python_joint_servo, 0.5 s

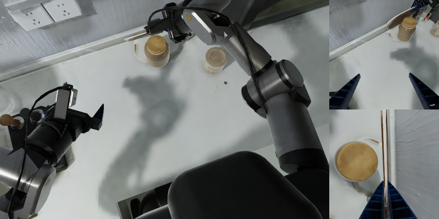R joints -70 -34 30 -58 125 -73 21, 613 -133 135, 42 26 -87, 90 1 44, 6. L joints -15 62 5 -134 -112 -69 -99, 411 196 216, 61 -43 -67, -57 -82 0, 97. Camera 172 30 919, 20 -7 -98, -34 -94 0
right.servo_j([-1.220, -0.593, 0.520, -1.004, 2.176, -1.278, 0.375])
right.gripper.move(0.006)
left.servo_j([-0.259, 1.079, 0.079, -2.331, -1.952, -1.206, -1.726])
left.gripper.move(0.097)

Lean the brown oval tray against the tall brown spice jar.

right.servo_j([-1.277, -0.506, 0.525, -0.741, 2.159, -1.172, 0.245])
right.gripper.move(0.030)
left.gripper.move(0.098)
